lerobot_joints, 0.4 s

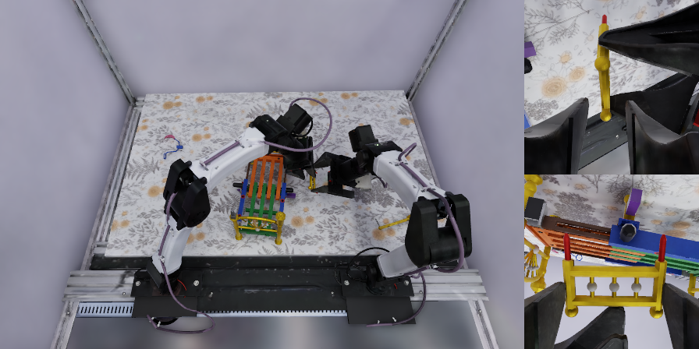R joints 10 85 59 -48 -27 104, 286 -142 131, 16 50 -85, -99 4 -16, 76. L joints -49 122 117 -55 14 -47, 288 -112 161, 14 -52 -85, -13 -86 50, 31. Camera -180 10 949, 51 2 -86, 0 -100 -2
{"right_j1.pos": 10.1, "right_j2.pos": 85.5, "right_j3.pos": 59.5, "right_j4.pos": -48.4, "right_j5.pos": -27.3, "right_j6.pos": 104.0, "right_grip.pos": 89, "left_j1.pos": -48.7, "left_j2.pos": 122.3, "left_j3.pos": 116.5, "left_j4.pos": -55.1, "left_j5.pos": 14.1, "left_j6.pos": -46.8, "left_grip.pos": 37}

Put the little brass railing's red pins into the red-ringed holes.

{"right_j1.pos": 10.1, "right_j2.pos": 85.5, "right_j3.pos": 59.5, "right_j4.pos": -48.4, "right_j5.pos": -27.1, "right_j6.pos": 104.0, "right_grip.pos": 41, "left_j1.pos": -49.3, "left_j2.pos": 125.7, "left_j3.pos": 117.2, "left_j4.pos": -53.3, "left_j5.pos": 14.6, "left_j6.pos": -47.6, "left_grip.pos": 37}
